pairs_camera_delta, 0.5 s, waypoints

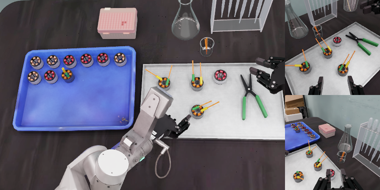R 269 -67 776, -73 -38 57, 60 -76 25, 23. L 87 41 818, 60 -40 69, 76 55 -34, 54. Camera 857, -12 -40 -91

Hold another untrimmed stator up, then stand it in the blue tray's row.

R: position x=+0 y=-1 z=+0 rotation rx=+0.0 ry=+0.0 rz=+0.0 grip=-1 | L: position x=+21 y=+8 z=-5 rotation rx=+0.3 ry=+1.3 rz=+2.7 grip=+1
